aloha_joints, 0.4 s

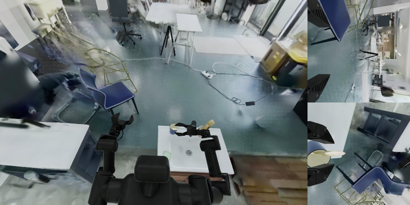R joints -9 -39 -5 -108 4 2 78, 499 -201 150, 37 73 -58, 86 -4 51, 52. L joints -13 11 8 -134 12 67 -9, 591 235 218, 95 -15 -27, -15 -99 1, 108. Camera -101 -2 1152, 67 0 -75, 4 -100 3
[-0.224, 0.185, 0.136, -2.340, 0.203, 1.164, -0.155, 1.00, -0.165, -0.675, -0.084, -1.887, 0.062, 0.040, 1.365, 0.48]

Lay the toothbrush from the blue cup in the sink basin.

[-0.224, 0.185, 0.136, -2.340, 0.203, 1.164, -0.155, 1.00, -0.181, -0.652, -0.043, -1.869, 0.090, 0.033, 1.336, 0.08]
